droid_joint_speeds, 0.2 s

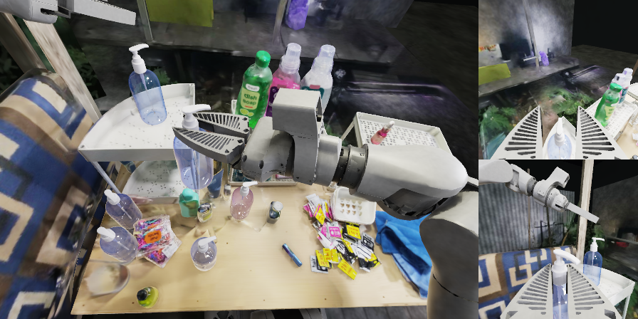R joints -56 9 -31 -125 -9 -60 37, 507 268 479, 46 87 -17, 88 -47 -1, 26. L joints -5 68 48 -63 -45 37 -64, 719 397 563, 69 -56 -46, -63 -77 0, 64. Camera 248 234 753, 56 -14 -82, -11 -99 10

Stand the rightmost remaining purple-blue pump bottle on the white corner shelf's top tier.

[0.48, 0.42, -0.07, 0.52, -0.03, -0.11, -0.17, 1.00, 0.00, 0.00, 0.00, 0.00, 0.00, 0.00, 0.00, 0.45]
